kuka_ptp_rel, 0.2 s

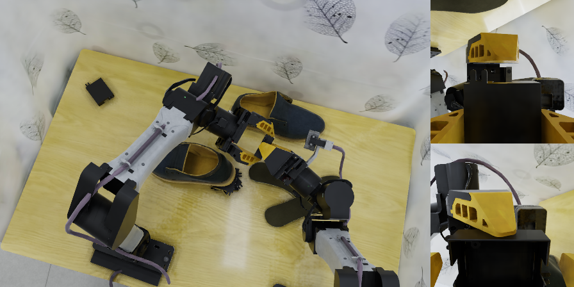R joints 17 86 23 69 -48 73, 297 -6 213, 41 91 7, 35 -9 -93, 93. L joints -13 94 70 -44 64 -91, 299 5 211, -5 -91 -40, 91 -20 36, 52. Camera 29 23 1051, 27 9 -96, 32 -95 0

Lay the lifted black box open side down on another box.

R: PTP_REL {A1 -0.44, A2 -0.44, A3 -0.31, A4 -0.41, A5 -0.58, A6 -0.16}
R: GRIP(94.0)
L: PTP_REL {A1 0.52, A2 0.16, A3 0.53, A4 -0.96, A5 -0.07, A6 1.43}
L: GRIP(12.5)
